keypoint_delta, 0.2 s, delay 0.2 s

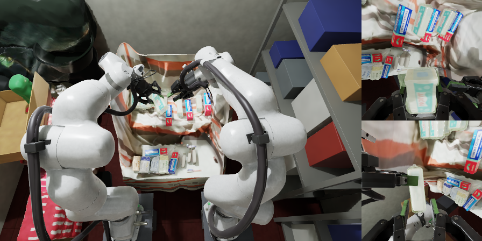R -47 839 585, -79 58 -20, 59 81 2, 45. L -123 879 593, 60 79 -10, 75 -51 42, 53. Camera 1125, 0 88 47, 100 0 0

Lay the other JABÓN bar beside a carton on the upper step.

R501492489502504501497497502 L510490500478512479540473513
